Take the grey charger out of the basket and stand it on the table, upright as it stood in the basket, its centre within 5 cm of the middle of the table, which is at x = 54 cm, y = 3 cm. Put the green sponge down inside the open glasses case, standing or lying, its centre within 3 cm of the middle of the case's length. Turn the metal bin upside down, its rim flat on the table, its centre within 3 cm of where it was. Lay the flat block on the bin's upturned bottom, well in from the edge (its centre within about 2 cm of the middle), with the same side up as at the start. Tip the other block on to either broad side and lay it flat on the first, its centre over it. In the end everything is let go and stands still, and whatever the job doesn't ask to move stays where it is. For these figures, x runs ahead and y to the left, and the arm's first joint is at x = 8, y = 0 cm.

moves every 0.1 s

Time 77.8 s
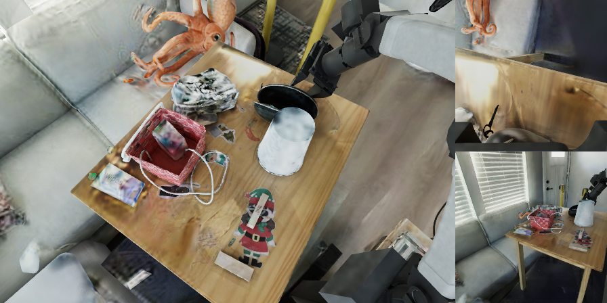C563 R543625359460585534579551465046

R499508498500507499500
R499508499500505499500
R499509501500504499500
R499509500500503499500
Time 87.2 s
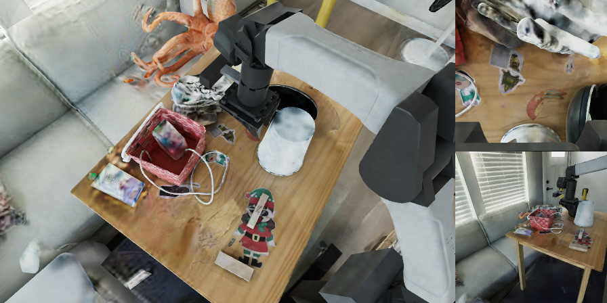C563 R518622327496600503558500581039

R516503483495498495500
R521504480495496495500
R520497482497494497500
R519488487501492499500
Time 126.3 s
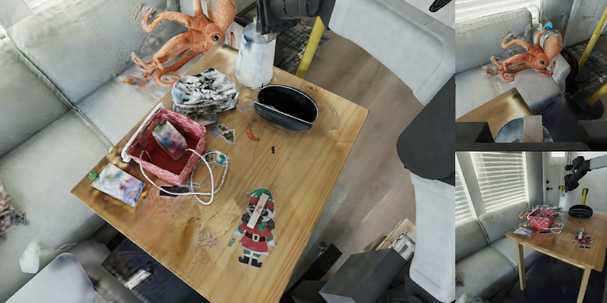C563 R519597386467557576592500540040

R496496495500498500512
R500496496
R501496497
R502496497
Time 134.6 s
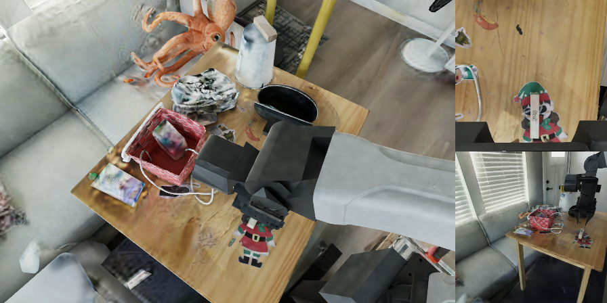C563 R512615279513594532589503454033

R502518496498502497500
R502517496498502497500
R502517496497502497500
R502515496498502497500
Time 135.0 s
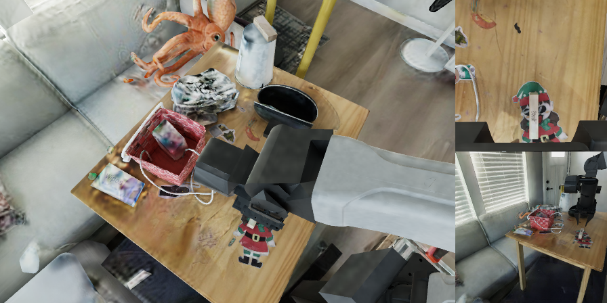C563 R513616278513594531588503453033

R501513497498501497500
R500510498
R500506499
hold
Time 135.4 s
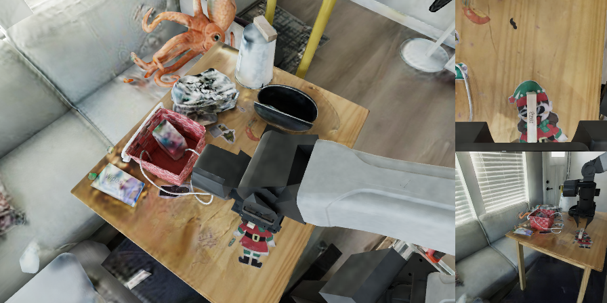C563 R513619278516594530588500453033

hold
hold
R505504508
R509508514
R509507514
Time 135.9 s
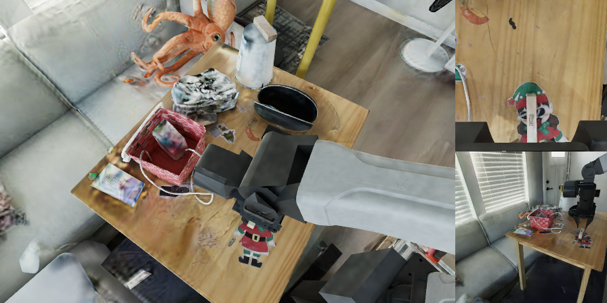C563 R513620278516594530588500452033

R507510513
R503511509
R502514506
R502510506
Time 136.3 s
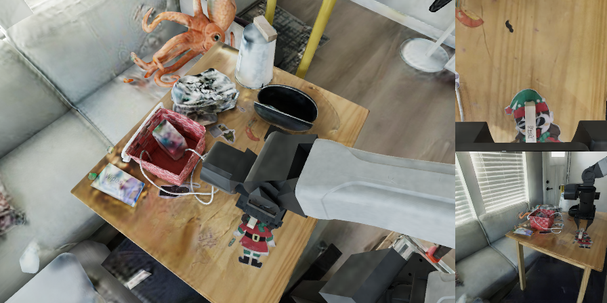C563 R515624280516594529588500452033

R502508506
R501507506
R502508505
R502507504
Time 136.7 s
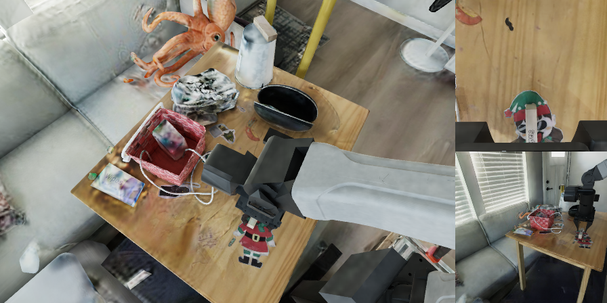C563 R515627281516594530588500452033

R502508504
R502508505
R502507504
R503504504
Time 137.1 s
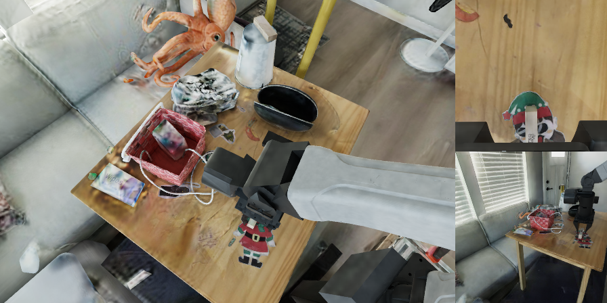C563 R515629281516594530588500452033

R502501504
R502500504
R503500504
R503500504
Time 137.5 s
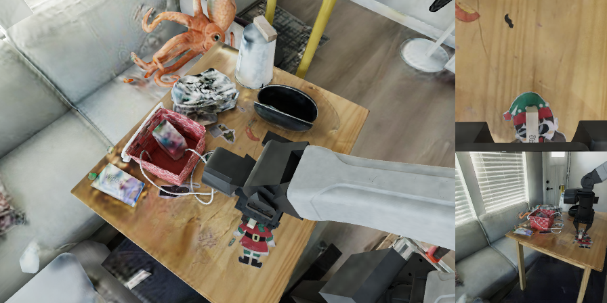C563 R515629281515594530588501452033

R503500503
R502500502500499499495
R501500501500499500495
R500500501500499500495
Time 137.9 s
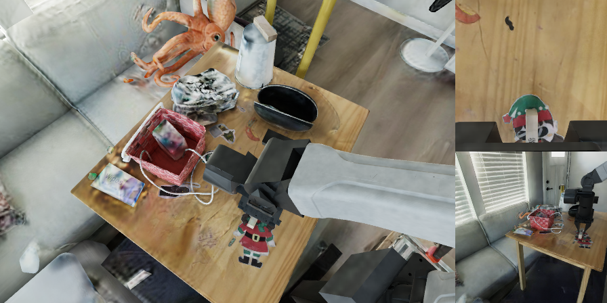C563 R515629282516594530588500453024

R500500501500500500495
R500500500500500500495
R500500500500500500495
R500500500500500500495
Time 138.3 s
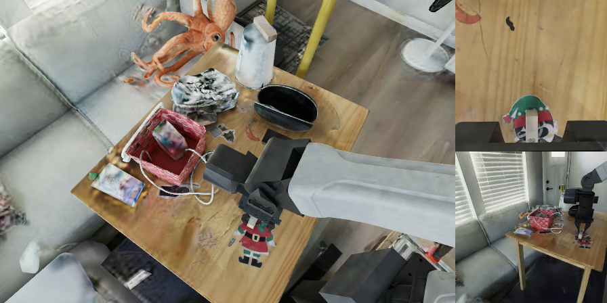C563 R515629282515594530589500454018

R500500500500500500495
R500500500500500500495
R500500500500500500495
R500500500500500500495
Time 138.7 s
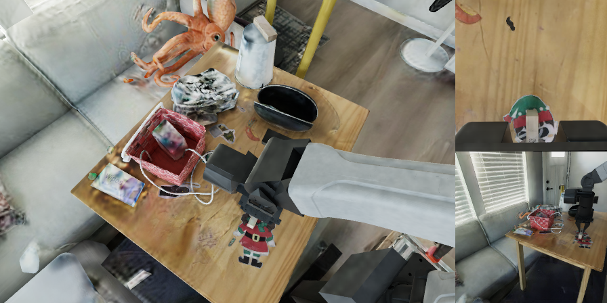C563 R515629282515594530589500454013

R500500500500500500509
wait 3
R501497500
R500494500501499501500
R501493500503493507500
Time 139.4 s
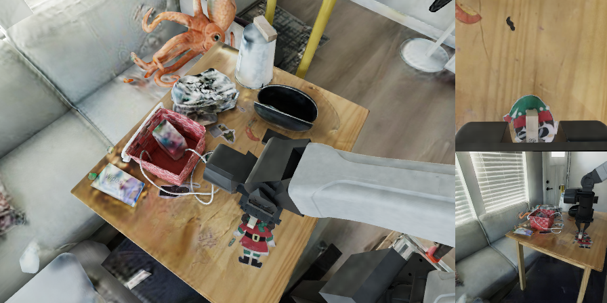C563 R515629282515594530589501454014

R502492499506488512500
R502491499508484517500
R500490500508482519500
R495490502508480521500
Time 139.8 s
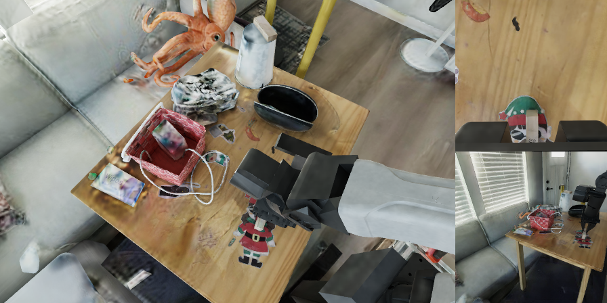C563 R519629281498593536593515467014

R492490503508479522500
R491490502508478523500
R491490502508478524500
R491490502507477524500
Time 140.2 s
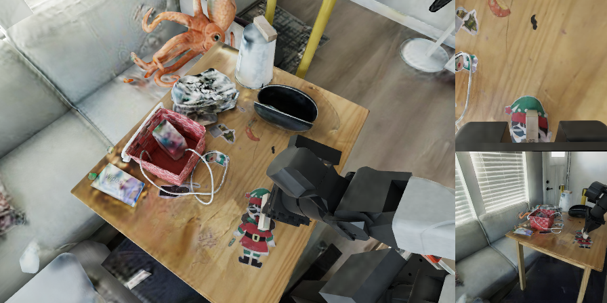C563 R519629281472588537592536484014

R491491501506477524500
R491491500505476523500
R492491499505476523500
R494492497504476523500
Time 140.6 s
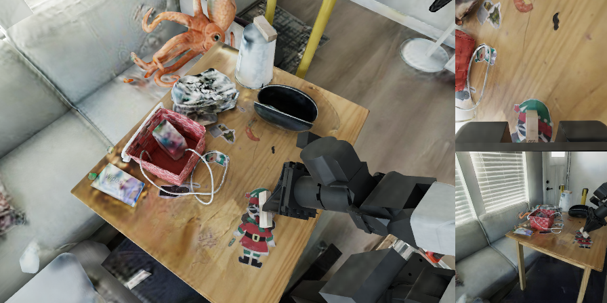C563 R519629283447579530583556499014

R495493496503476523500
R494493496502476522500
R493494496502477521500
R493496494502482516500
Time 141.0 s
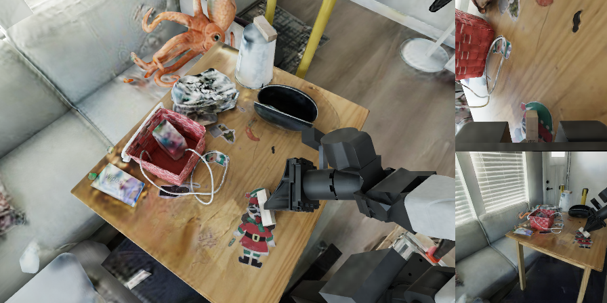C563 R519629284428567518569571511014

R494498493502486512500
R495500493503491507500
R497502496502494504500
R499502497502497502500
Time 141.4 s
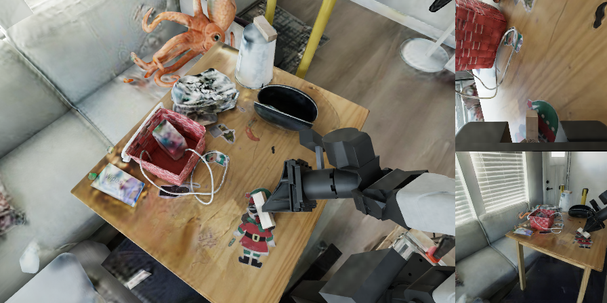C563 R518629282421561512562577518014

R500502498
R501501498
R501501498
R501502498501499499514
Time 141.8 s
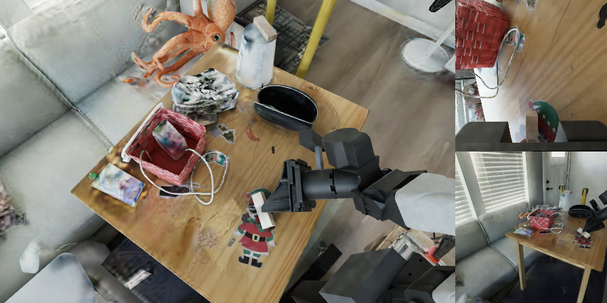C563 R518629282421560512561577519016

R501502498500499499509
hold
R501502500
hold
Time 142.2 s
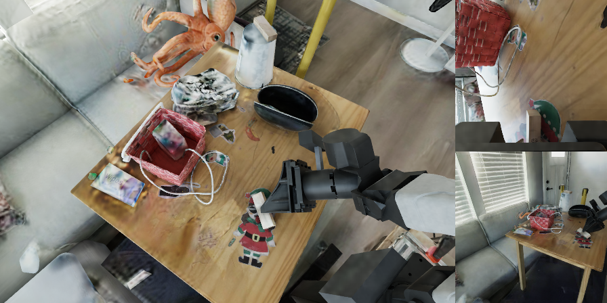C563 R518629282420559512560577520021

hold
hold
R503499500
R505496501
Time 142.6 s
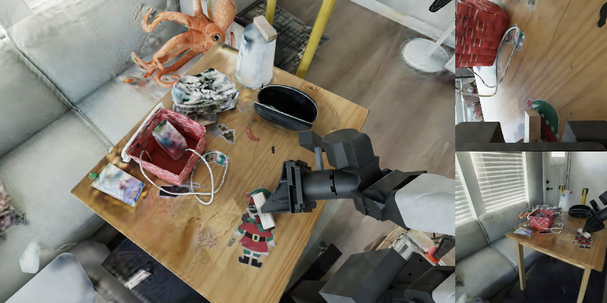C563 R518630282421560512561577520021

R509494502
R512491503
R516488504
R517485505
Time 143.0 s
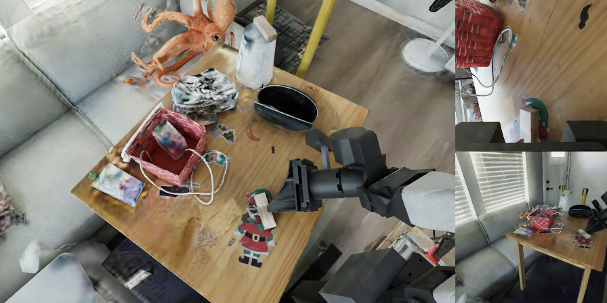C563 R521630283422561512562576517021

R513480504506500497500
R509475503511501495500
R503473501517502491500
R500477500520505488500
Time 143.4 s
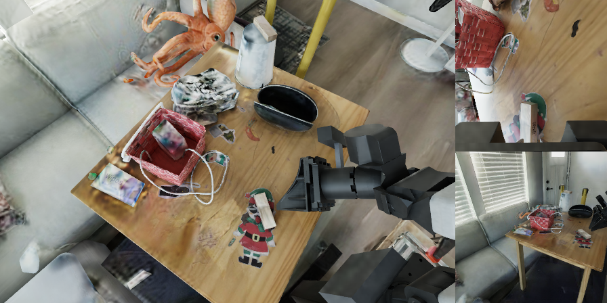C563 R526625282426565519567570523021

R498484496521506485525
R500491496520510484525
R503496495518513483513
R505500495517515483500
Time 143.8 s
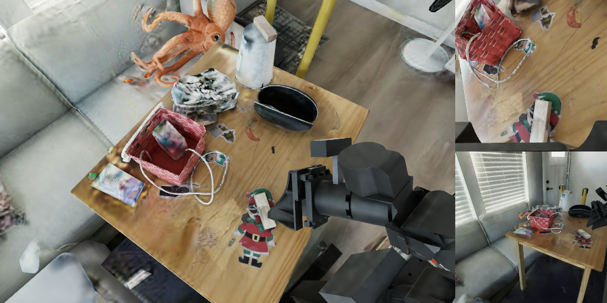C563 R523621279434567533575555538047

R506500497517516483500
R507499499518517484500
R507497501519518484500
R506493503521517486500
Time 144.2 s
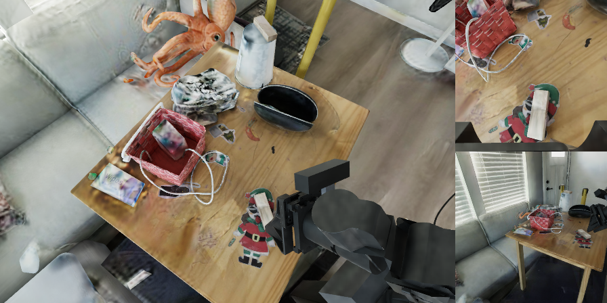C563 R523623273451571551586529542046

R504489507516515492500
R501486510515515494500
R498483509515514496500
R494483504515511496500
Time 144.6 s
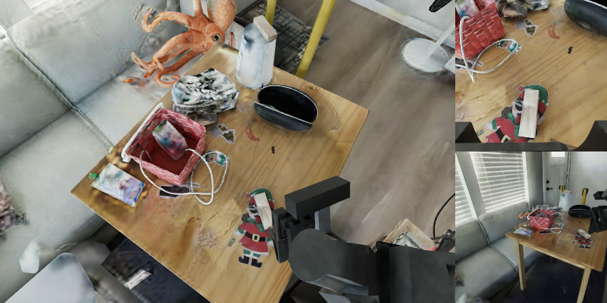C563 R524624273464568564592513538046

R493484501515510496500
R494485502515511496500
R494485502513510497500
R494485503509508501500
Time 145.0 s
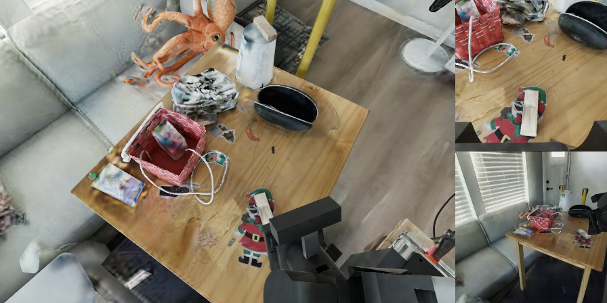C563 R523623271474560576594497534046

R495486504505507504500
R495487504503505505500
R493489502501503506500
R491489501500502506500
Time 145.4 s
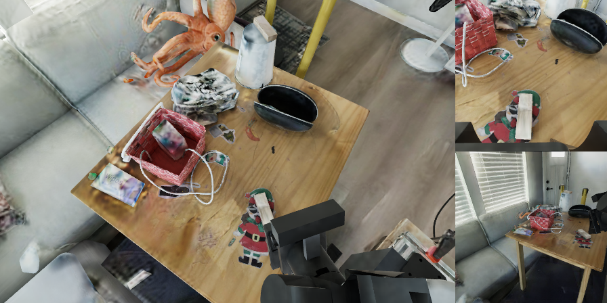C563 R525622272478558579595495531046

R490489500500501506500
R491490500500501506500
R493493500500501504500
R497497499
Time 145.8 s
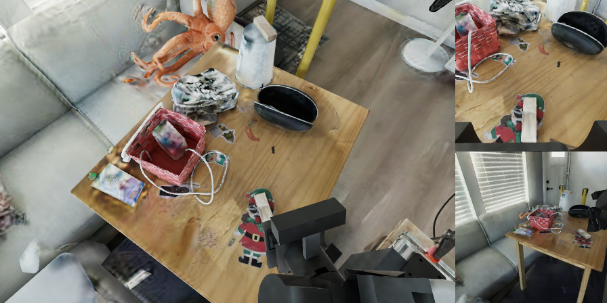C563 R522620273477557579596499529046

R498498499
hold
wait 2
R497502510
R494504520500501500500
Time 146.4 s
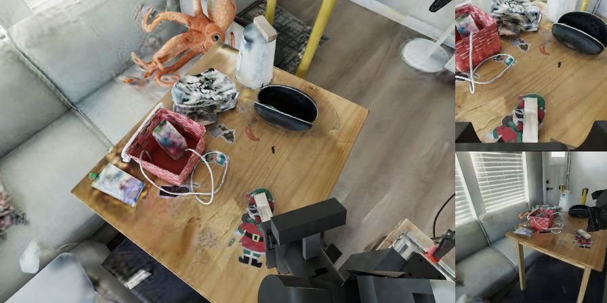C563 R522620273477556579596499529046

R491508528
R488513528500500501500
R486514520
R487518513499497501500
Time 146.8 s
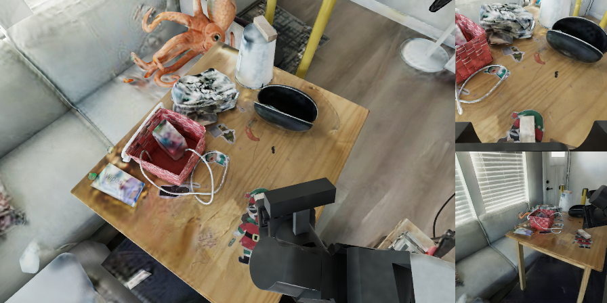C563 R520621282480555581597500524046

R491520508499497501500
R494522506498497500500
R498522503498497499500
R500522501498497499500
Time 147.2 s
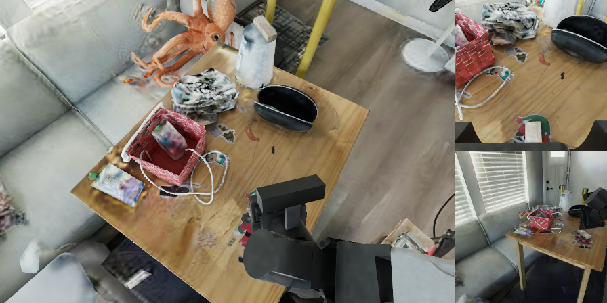C563 R518623284479554581597501524046

R502522500498497499500
R503520499498497498500
R503520499498498498500
R502520500498498498500
